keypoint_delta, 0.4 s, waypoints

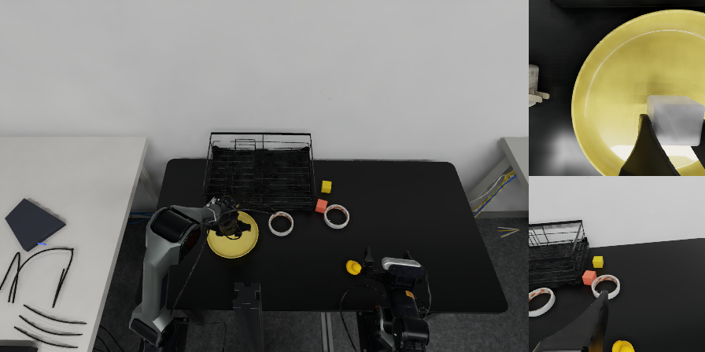R 329 853 326, 7 32 94, 99 6 -9, 100. L -124 1046 480, -1 98 19, 100 1 -3, 34. Camera 1090, -1 82 57, 100 1 0

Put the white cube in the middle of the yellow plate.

R500500500 L500517499521499501478499503
